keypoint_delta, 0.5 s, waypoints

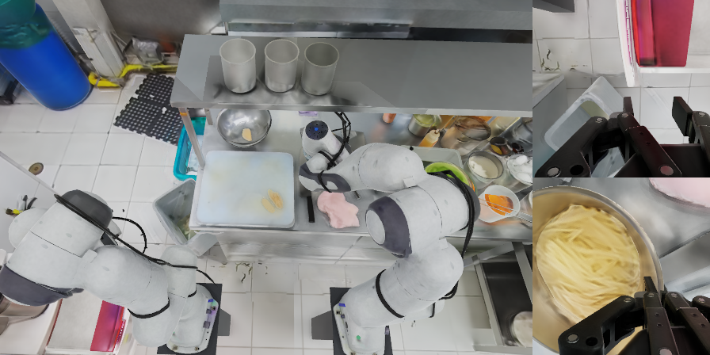R 201 1087 622, 14 97 21, -51 26 -82, 4. L -573 1212 281, 0 100 0, -100 0 3, 43. Camera 1218, 1 89 46, 100 -1 0

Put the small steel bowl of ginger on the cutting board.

R338500456497501497502499504 L500500500495500501504500500
